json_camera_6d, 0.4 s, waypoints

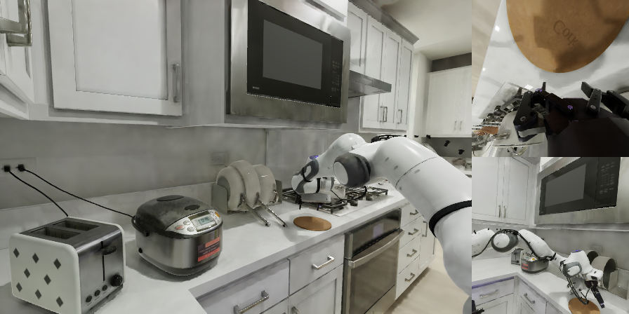R 400 288 1261, 7 84 54, -99 -3 16, 87. Camera 440, 1 -100 -9
{"arm": {"position": [0.400, 0.288, 1.261], "rotation": [-0.152, 0.544, -0.826, -0.986, -0.028, 0.163], "gripper": 0.087}}

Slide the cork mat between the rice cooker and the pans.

{"arm": {"position": [0.404, 0.307, 1.264], "rotation": [-0.161, 0.544, -0.823, -0.984, -0.020, 0.179], "gripper": 0.087}}
